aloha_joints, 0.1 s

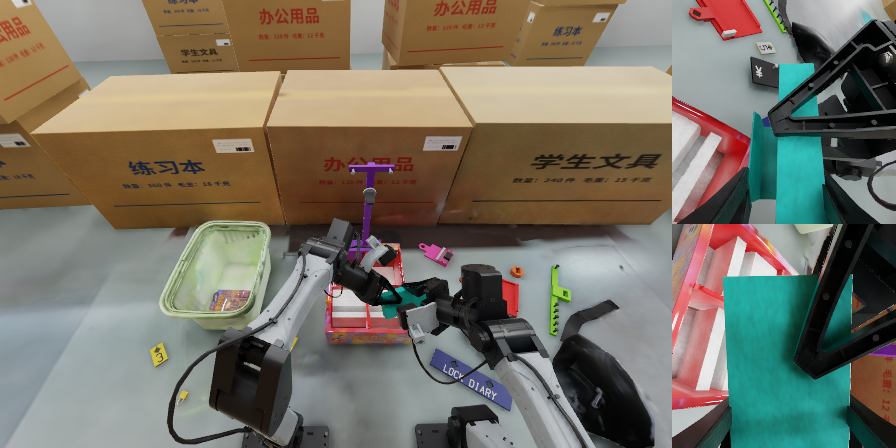R joints 4 50 46 -39 -31 -99, 251 -94 216, 59 56 -58, 60 18 78, 54. L joints -22 91 77 -57 57 21, 255 -53 225, -14 -85 -52, -74 -26 62, 40. Camera -71 69 822, 68 1 -73, -1 -100 -2
[-0.381, 1.586, 1.346, -0.995, 0.991, 0.358, 0.41, 0.074, 0.877, 0.811, -0.683, -0.546, -1.729, 0.55]

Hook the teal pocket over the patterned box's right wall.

[-0.381, 1.586, 1.346, -0.996, 0.992, 0.359, 0.29, 0.074, 0.877, 0.811, -0.683, -0.546, -1.729, 0.46]
